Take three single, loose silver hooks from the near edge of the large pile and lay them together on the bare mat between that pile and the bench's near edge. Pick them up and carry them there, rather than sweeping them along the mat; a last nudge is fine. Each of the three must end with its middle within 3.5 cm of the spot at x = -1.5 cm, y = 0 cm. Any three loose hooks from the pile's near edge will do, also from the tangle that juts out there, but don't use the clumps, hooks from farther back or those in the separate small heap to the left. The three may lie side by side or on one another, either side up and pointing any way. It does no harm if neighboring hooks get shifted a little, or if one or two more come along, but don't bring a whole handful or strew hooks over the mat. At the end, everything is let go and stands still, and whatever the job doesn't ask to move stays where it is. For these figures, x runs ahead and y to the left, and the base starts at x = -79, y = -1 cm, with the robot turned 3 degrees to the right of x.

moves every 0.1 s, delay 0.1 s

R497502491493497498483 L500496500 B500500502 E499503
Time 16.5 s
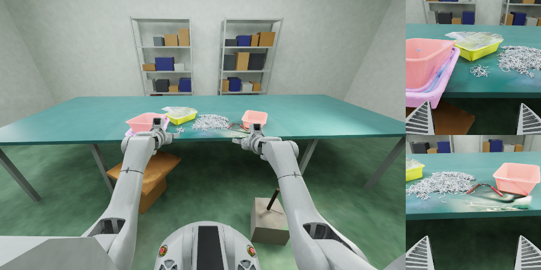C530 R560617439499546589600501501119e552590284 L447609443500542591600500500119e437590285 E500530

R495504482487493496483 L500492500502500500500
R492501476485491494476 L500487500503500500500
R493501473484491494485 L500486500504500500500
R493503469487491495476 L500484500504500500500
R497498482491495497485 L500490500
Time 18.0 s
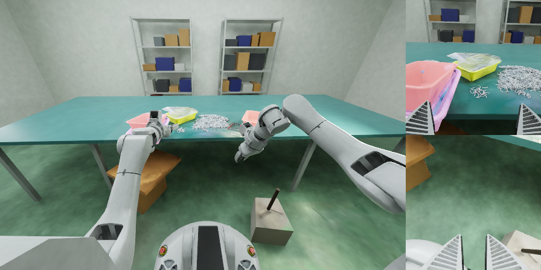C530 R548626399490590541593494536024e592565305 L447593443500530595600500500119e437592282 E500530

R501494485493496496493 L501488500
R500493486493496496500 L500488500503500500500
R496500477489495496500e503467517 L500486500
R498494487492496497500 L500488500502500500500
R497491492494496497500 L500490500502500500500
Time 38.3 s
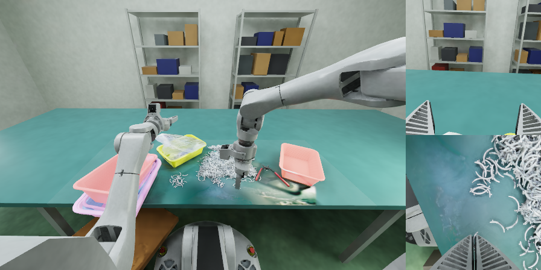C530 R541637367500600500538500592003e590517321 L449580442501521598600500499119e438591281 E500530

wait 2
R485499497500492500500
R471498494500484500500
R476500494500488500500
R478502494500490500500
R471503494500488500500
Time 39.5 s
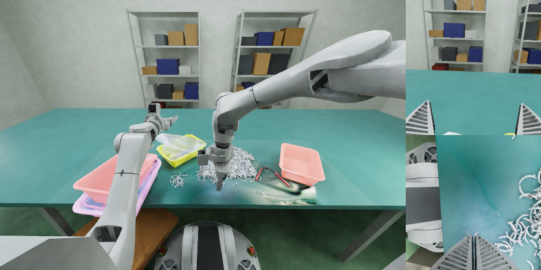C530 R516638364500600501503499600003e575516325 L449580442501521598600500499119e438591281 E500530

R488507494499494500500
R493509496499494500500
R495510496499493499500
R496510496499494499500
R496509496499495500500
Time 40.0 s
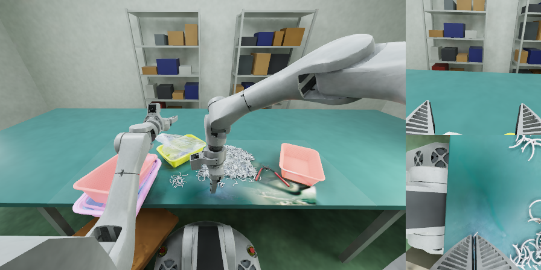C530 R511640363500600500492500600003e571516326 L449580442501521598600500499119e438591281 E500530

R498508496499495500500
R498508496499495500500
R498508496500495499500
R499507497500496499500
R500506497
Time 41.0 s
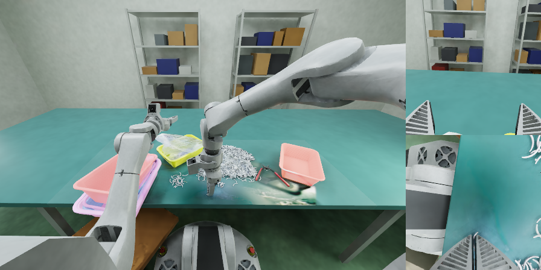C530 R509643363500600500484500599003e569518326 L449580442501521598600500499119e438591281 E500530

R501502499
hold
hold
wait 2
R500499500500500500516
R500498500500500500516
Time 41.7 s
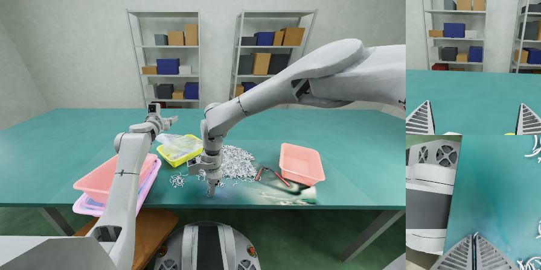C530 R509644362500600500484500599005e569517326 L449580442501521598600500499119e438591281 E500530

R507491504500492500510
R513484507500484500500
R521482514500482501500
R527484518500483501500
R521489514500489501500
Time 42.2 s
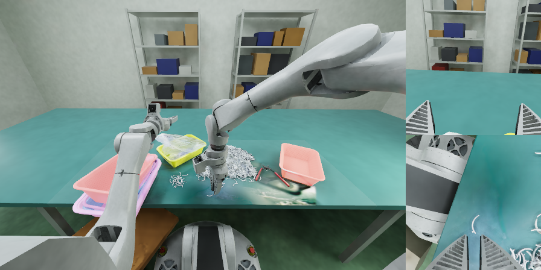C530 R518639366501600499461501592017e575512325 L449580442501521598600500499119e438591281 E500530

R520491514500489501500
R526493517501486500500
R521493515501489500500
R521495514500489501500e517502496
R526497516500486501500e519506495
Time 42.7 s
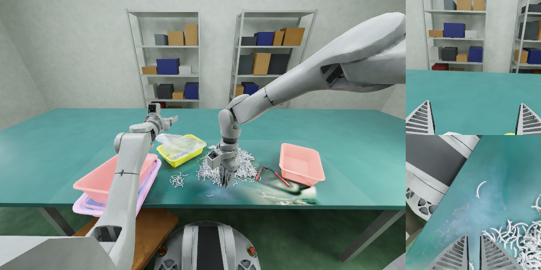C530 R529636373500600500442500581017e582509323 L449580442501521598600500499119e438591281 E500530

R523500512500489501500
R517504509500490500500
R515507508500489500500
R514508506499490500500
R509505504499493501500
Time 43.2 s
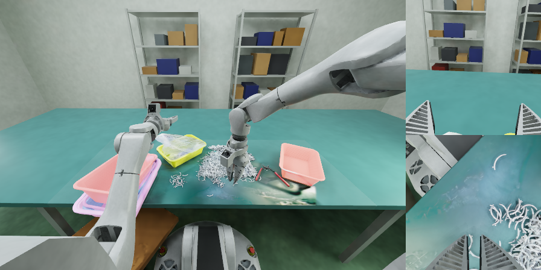C530 R539638378501600500427500568017e587512322 L449580442501521598600500499119e438591281 E500530

R504507502
R501508501
R499509500
R498508501
R498505501
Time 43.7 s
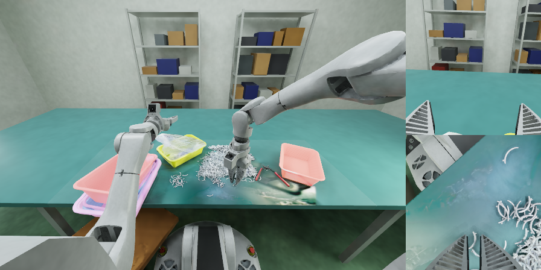C530 R540642378500600499425501566017e588514322 L449580442501521598600500499119e438591281 E500530

R498504501
R498505501
R499505501
R499505501
R499503502
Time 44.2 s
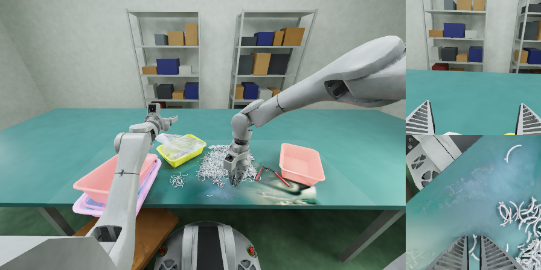C530 R540644378500600499425501566017e587516322 L449580442501521598600500499119e438591281 E500530

R498502502
R498501501
R499501501
R499501501
R498501501
R498502502
R499501502
R498501501
R498501501
R499501501
R499501501
R498502502
R498502502501501500495
R498501501501501500495
R499501501501500500495
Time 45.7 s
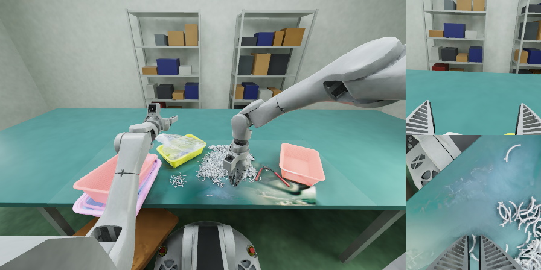C530 R540644379500600499425501566012e587516322 L449580442501521598600500499119e438591281 E500530

R500499501501501500495
R500498501500501500495
R500498501500500500495
R499499502500500501495
R498499501500500501495
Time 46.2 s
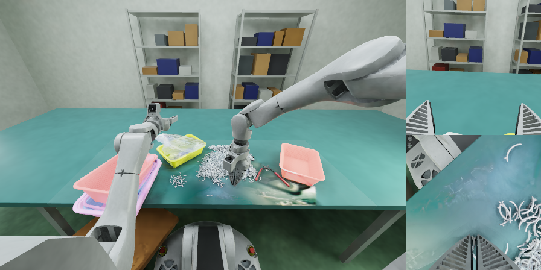C530 R540643378500600500425501566006e587515322 L449580442501521598600500499119e438591281 E500530

R499494501500501500507
R498490501
R492482498
R485477494
R487483497
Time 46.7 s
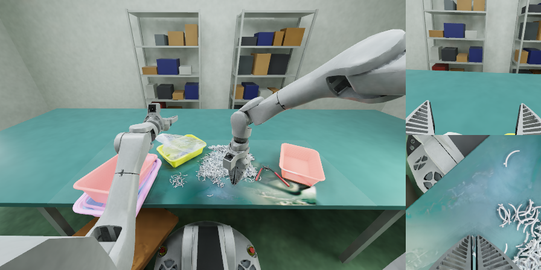C530 R538639376501600499425502566006e587513322 L449580442501521598600500499119e438591281 E500530

R493491501
R496497502
R496497502
R497497502
R497497502
R498498502
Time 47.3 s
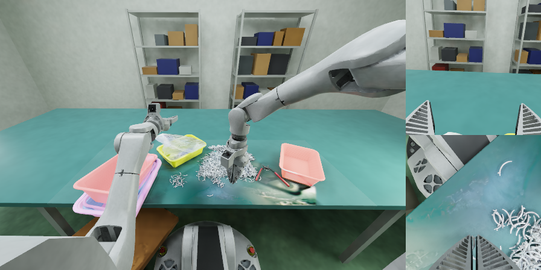C530 R537637376501600499425501566006e587510322 L449580442501521598600500499119e438591281 E500530

R499499501
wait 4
R490500495500508500500
R480499489500516500500
R473500485501518500500
R470501484501517500500
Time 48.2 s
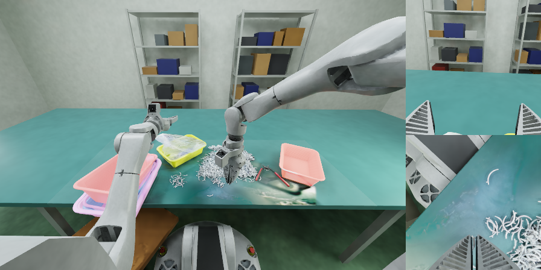C530 R530636373500600499438500579006e584510322 L449580442501521598600500499119e438591281 E500530

R480501489500511500500
R480504489500511500500
R475507486500514500500
R479507487500511499500
R484508489500509499500
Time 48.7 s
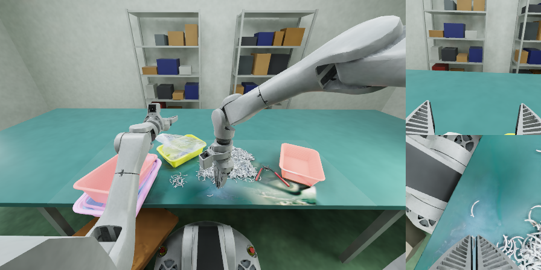C530 R518636367500600500458500591006e578511324 L449580442501521598600500499119e438591281 E500530

R484509490500509500500e490515503
R486510491500508500500e491516503
R490510491500507499500
R491508493500505499500
R493507496500506500500
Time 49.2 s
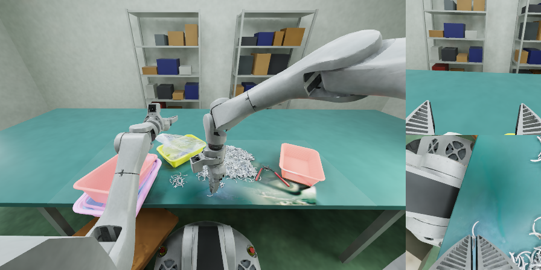C530 R511639363500600500471500596006e573516325 L449580442501521598600500499119e438591281 E500530

R496508498500507500500
R497509499500507500500
R497508498500506500500
R497508498500506500500
R497508498500506500500
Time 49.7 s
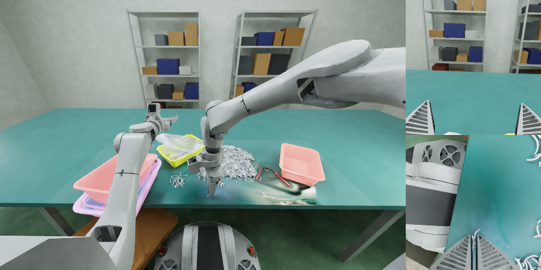C530 R509641362500600500482500598006e571519326 L449580442501521598600500499119e438591281 E500530

R498506499500503500500
R500504500
R500502501
R500502500
R500502500
R500502500
R500502500
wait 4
R500500501500500500514
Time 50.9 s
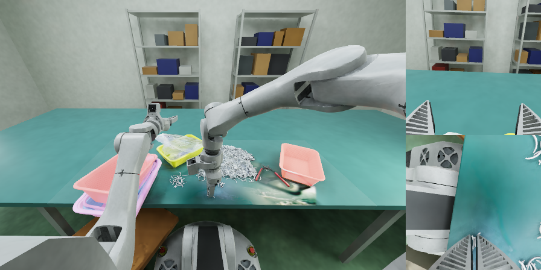C530 R509643361500600500485500599006e570521326 L449580442501521598600500499119e438591281 E500530

R500499501500500500513
R502495502500508500508
R505491504500516500500
R511491508500520499500
R517492510500521499500
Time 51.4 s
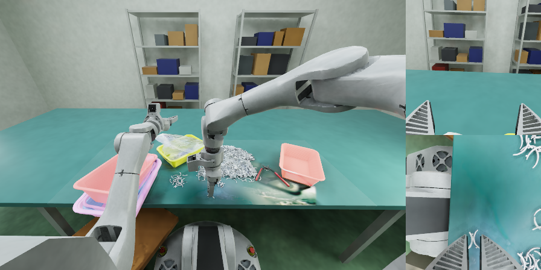C530 R510640363500600500502500600017e571522326 L449580442501521598600500499119e438591281 E500530

R520493512500521500500
R522495513500520500500
R522496514499520500500
R522497513499520500500e505498500
R522497514500520500500e504496500
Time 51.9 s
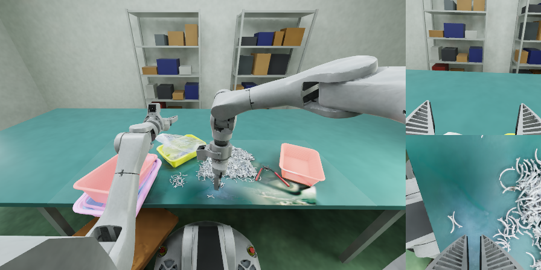C530 R520638368499600499537501593017e574525325 L449580442501521598600500499119e438591281 E500530

R522495519501520499500
R522495517500520499500
R522498514500520500500
R522500513500520500500e505497500
R523501513499520500500e503494500
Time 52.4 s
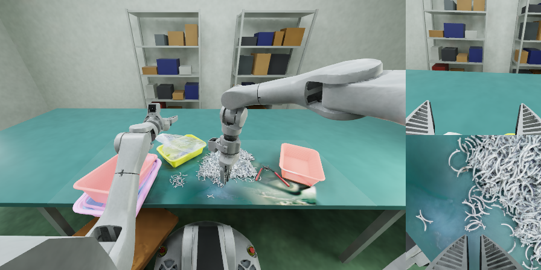C530 R530637374500600499566501575017e576526325 L449580442501521598600500499119e438591281 E500530

R521497521501520500500
R520498520501520500500
R522503515500520500500
R521504512500519500500e502499500
R515504507500512499500e501494501
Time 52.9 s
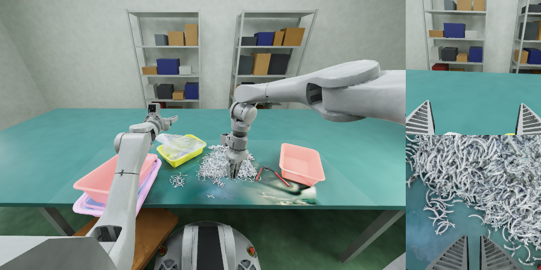C530 R540638380499600498588501548017e577527324 L449580442501521598600500499119e438591281 E500530

R508501512502512499500
R505504510501516500500
R507505507500512500500
R505508503500504500500
R501509501
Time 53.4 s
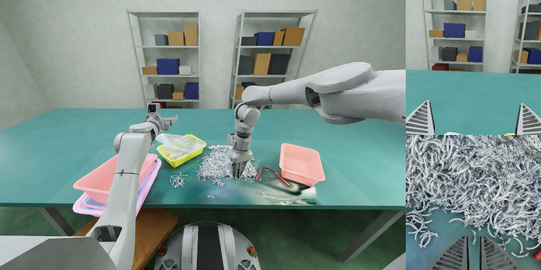C530 R543639384500600500595500532017e577527324 L449580442501521598600500499119e438591281 E500530

R500509500
R500508500e498497501
R500505500e498494501
R496500504
R496502503
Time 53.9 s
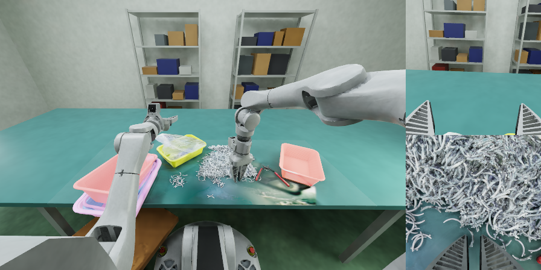C530 R543643384500600500595500532017e576528324 L449580442501521598600500499119e438591281 E500530

R499505502
R501506501
R501503501
hold
hold
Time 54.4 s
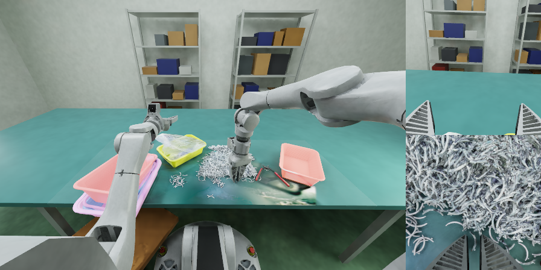C530 R543644384499600500595501532017e576528324 L449580442501521598600500499119e438591281 E500530

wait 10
R500502500500500500495
R500502500500500500495
R500501500500500500494
R499501500500500500495
R499501500500500500495
R499501500500500500495
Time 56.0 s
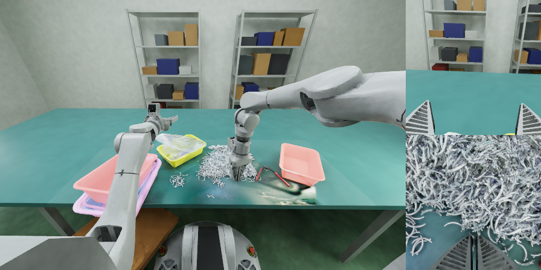C530 R543644384500600500595500532004e576529324 L449580442501521598600500499119e438591281 E500530

hold
hold
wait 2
R500496500500500500507
R500491500
R494482496
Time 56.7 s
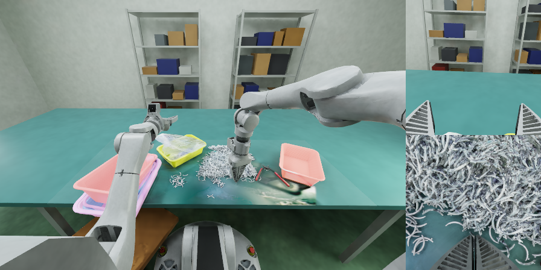C530 R542643384499600500595501532002e576527324 L449580442501521598600500499119e438591281 E500530

R489476492
R492483497
R499492502
R501497503
R501498503
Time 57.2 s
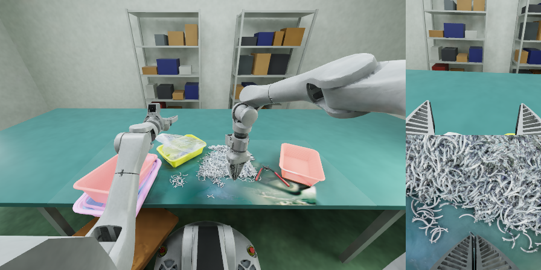C530 R539638381500600500595500532002e578523324 L449580442501521598600500499119e438591281 E500530

R501498502
R501498502
R500498502
R500499501
hold
hold
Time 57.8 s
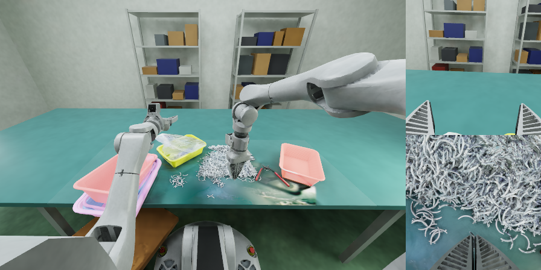C530 R540637382500600500595500532002e578523324 L449580442501521598600500499119e438591281 E500530

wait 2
R488499491500497500500
R476499483500493500500
R479499486500494500500
R477499487500495501500
R471499483500494501500
R467499480500493501500
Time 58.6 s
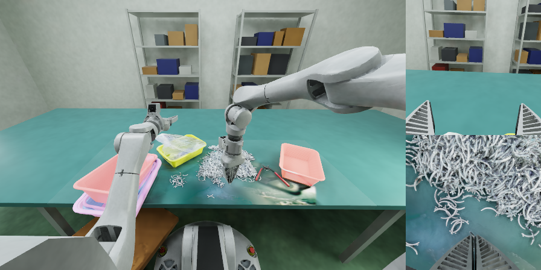C530 R529637374500600499591500541002e577520325 L449580442501521598600500499119e438591281 E500530

R468501481501493500500
R471502483501494500500
R474502485500495501500
R479502489500496501500
R485502492
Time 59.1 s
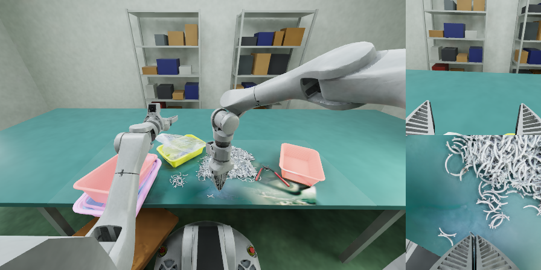C530 R518638366500600500587500549002e574519325 L449580442501521598600500499119e438591281 E500530

R487504494500497501500
R489506495500497501500
R490507494500497501500
R491506495500497501500
R490505495500497501500
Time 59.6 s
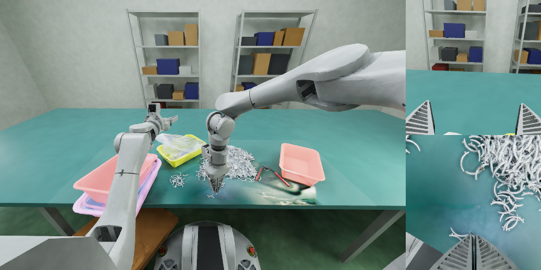C530 R515640364500600500585500553002e572520326 L449580442501521598600500499119e438591281 E500530

R491505495
R491505496499497501500
R492505497
R494504496
R495502497
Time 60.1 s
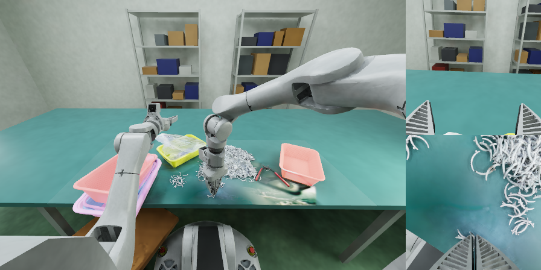C530 R513642363500600500583500555002e571521326 L449580442501521598600500499119e438591281 E500530

R496501498
R496501498
R496501499
R497501499
R498500500
R498500500
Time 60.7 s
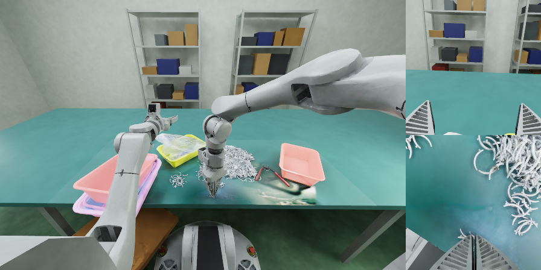C530 R512642362500600500583500556002e570522326 L449580442501521598600500499119e438591281 E500530

hold
hold
hold
R500499500500500500516
R500499500500500500516
R501480498500500500532
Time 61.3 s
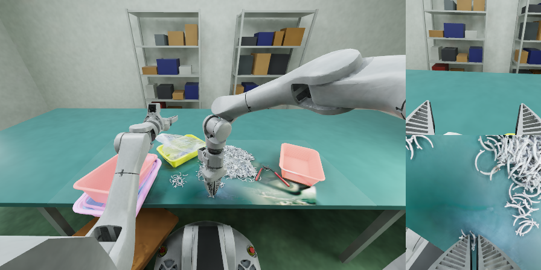C530 R512642362499600500583501556016e571519325 L449580442501521598600500499119e438591281 E500530

R502462497500500500524
R508451495501500499513
R512450491
R510469495
R507488501e508495498
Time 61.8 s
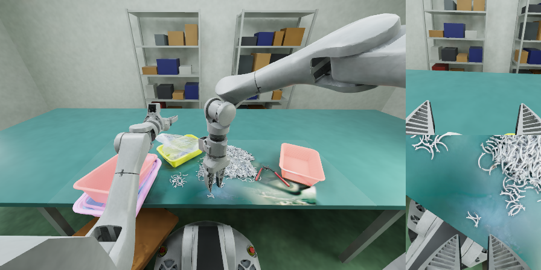C530 R513624358499600500583501556039e575510325 L449580442501521598600500499119e438591281 E500530

R504498501e504503500
R502501498
R502501498
hold
hold
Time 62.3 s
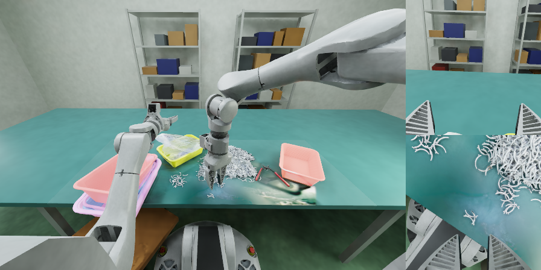C530 R514623358500600500583500556039e577509324 L449580442501521598600500499119e438591281 E500530

hold
hold
hold
hold
hold
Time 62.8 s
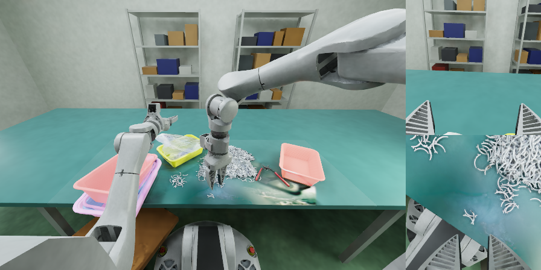C530 R514623358500600500583500556039e577509324 L449580442501521598600500499119e438591281 E500530

hold
hold
hold
hold
hold
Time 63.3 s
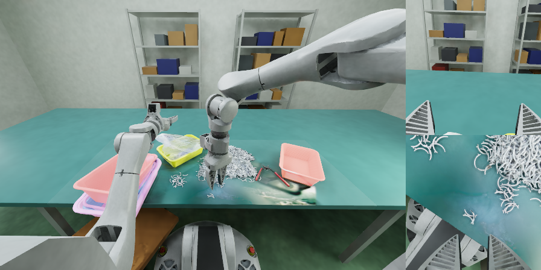C530 R514623358500600500583500556039e577509324 L449580442501521598600500499119e438591281 E500530

hold
hold
hold
hold
hold
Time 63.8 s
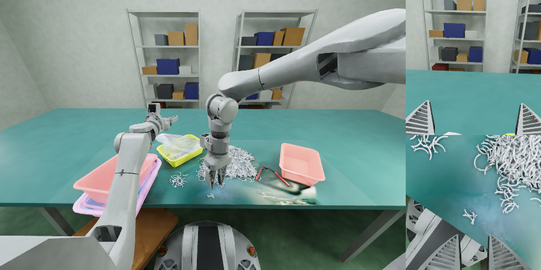C530 R514623358500600500583500556039e577509324 L449580442501521598600500499119e438591281 E500530

done
